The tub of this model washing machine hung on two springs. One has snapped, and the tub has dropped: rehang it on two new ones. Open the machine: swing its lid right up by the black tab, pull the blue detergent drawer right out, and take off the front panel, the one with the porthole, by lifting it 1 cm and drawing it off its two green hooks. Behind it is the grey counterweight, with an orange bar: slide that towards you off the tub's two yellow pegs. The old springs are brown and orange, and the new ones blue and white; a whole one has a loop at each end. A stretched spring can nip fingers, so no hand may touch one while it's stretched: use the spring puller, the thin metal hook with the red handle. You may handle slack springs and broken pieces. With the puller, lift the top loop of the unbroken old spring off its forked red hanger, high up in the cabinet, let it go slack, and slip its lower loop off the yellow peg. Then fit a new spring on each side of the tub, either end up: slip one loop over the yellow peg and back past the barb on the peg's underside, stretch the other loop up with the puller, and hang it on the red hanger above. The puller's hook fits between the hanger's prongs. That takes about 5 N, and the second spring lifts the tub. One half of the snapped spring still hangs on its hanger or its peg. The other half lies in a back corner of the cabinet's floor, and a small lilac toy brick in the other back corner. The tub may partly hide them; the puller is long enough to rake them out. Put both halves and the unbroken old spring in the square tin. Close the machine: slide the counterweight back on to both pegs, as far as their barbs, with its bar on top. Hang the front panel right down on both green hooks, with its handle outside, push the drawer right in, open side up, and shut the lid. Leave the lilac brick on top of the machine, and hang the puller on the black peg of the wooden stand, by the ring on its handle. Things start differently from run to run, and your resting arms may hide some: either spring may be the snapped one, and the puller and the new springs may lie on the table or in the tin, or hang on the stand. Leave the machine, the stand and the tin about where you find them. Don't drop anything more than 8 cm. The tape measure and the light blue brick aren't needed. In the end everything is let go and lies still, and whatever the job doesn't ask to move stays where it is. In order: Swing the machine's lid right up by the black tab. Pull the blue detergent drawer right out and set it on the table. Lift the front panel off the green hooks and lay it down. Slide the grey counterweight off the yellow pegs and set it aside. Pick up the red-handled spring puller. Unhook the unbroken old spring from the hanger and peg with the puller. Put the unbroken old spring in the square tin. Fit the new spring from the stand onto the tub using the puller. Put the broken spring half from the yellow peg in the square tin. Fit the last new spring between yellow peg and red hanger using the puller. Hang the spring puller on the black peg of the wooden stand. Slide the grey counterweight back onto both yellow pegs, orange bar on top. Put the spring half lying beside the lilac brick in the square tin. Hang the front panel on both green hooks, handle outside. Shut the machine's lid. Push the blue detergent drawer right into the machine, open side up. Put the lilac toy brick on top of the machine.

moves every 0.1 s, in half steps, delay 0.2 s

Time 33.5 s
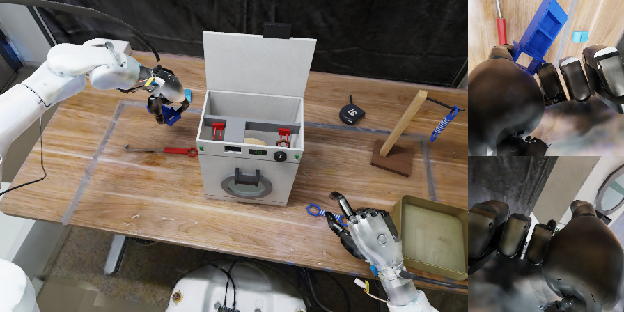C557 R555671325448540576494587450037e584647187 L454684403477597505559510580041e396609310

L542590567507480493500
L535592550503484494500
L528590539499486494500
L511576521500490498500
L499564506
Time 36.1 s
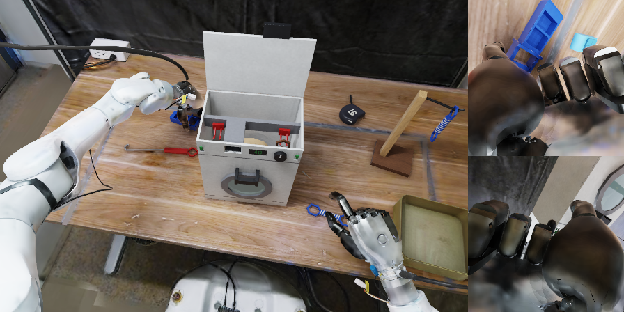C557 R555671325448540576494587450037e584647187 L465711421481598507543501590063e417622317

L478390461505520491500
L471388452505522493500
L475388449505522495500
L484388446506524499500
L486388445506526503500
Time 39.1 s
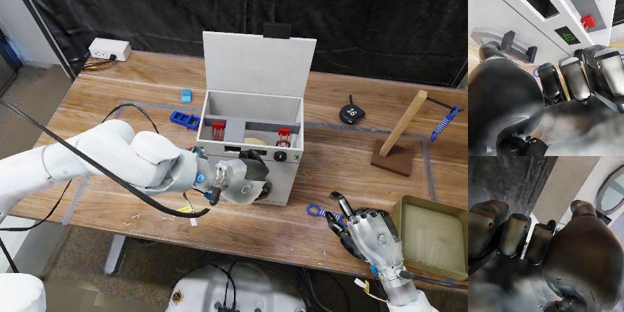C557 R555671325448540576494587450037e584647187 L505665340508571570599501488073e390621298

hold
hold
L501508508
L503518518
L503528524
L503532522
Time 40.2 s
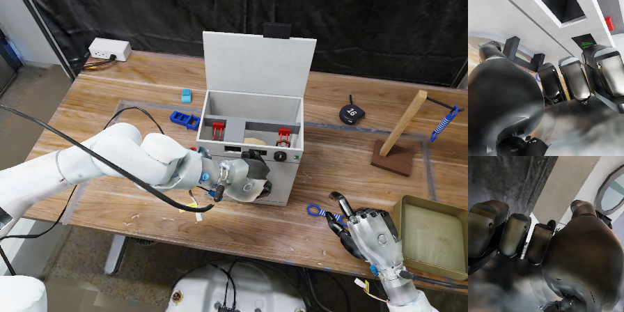C557 R555671325448540576494587450037e584647187 L507673346508572569599500488073e392625298

hold
L500502498500500498465
L500502498500500498465
L500500500500500500487
L500500500500500500488
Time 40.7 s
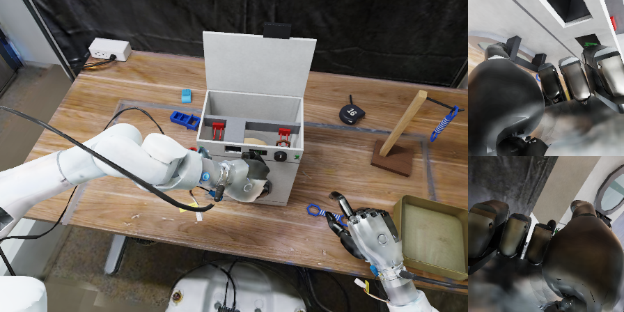C557 R555671325448540576494587450037e584647187 L507673346509572569599499488055e392626297

L498500500500500500488
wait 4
L500494500
L500490500
L500484500
L502480502
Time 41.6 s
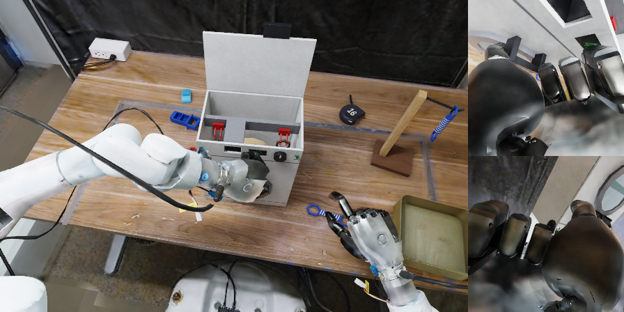C557 R555671325448540576494587450037e584647187 L507673345509572568599500488055e391625297

L502482486
L500488468
L497486452
L497484448
L497458448
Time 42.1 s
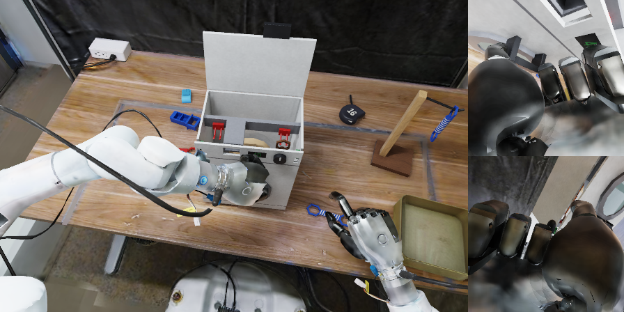C557 R555671325448540576494587450037e584647187 L506671340508572568599500488055e390624297

L494436446
L496432458
L496440472
L500464488
L502482500
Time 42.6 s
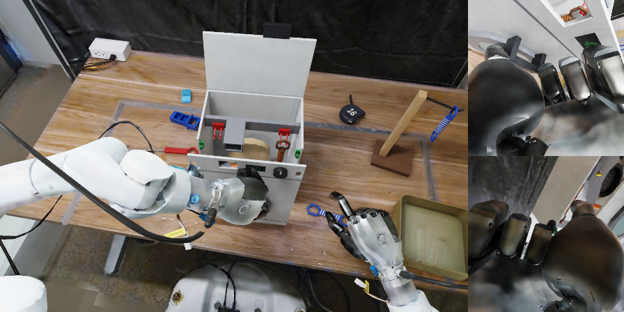C557 R555671325448540576494587450037e584647187 L504660327509573568599500487055e386620295

L503494504
L502494502
L502494502
L502494502
L502496502
hold
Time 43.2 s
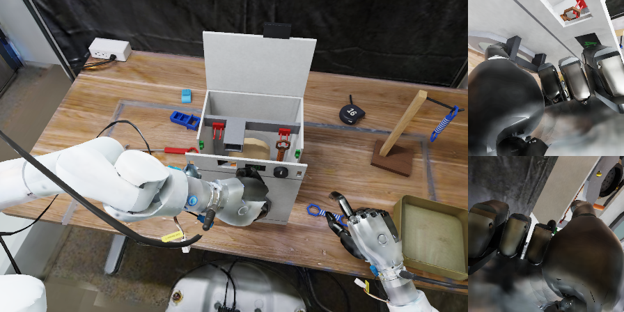C557 R555671325448540576494587450037e584647187 L504658327509572569599500487055e386619295

hold
Le512528496
Le523554493
Le531568488
Le537570487
Le542574486
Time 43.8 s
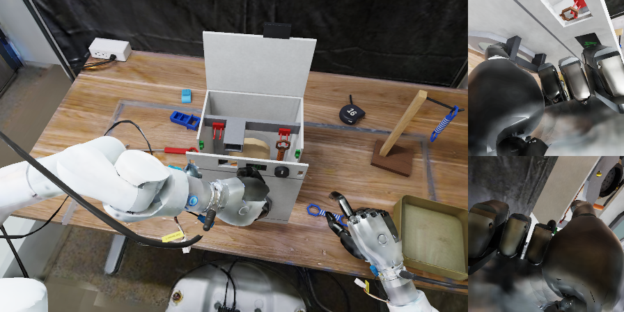C557 R555671325448540576494587450037e584647187 L504657327509572569599500487055e389624295

Le548578483
L496500503e556580480
L496500503e562578479
L499500504e552564483
hold
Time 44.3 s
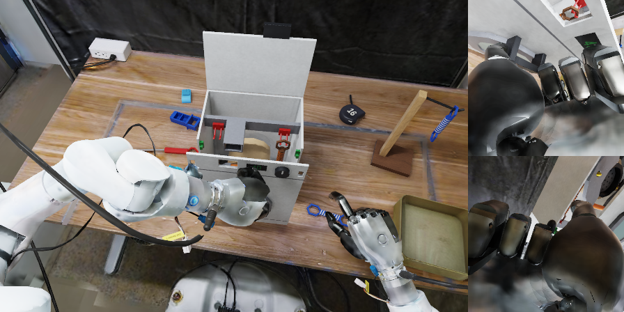C557 R555671325448540576494587450037e584647187 L504658327509572569599500487055e396637293

hold
hold
hold
hold
hold
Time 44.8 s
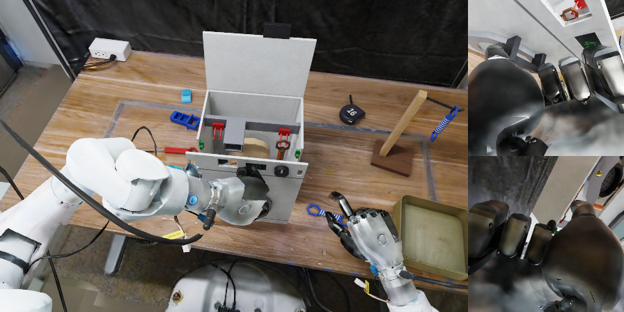C557 R555671325448540576494587450037e584647187 L504658327509572569599500488055e401643291

hold
hold
hold
hold
L475502493492492497490
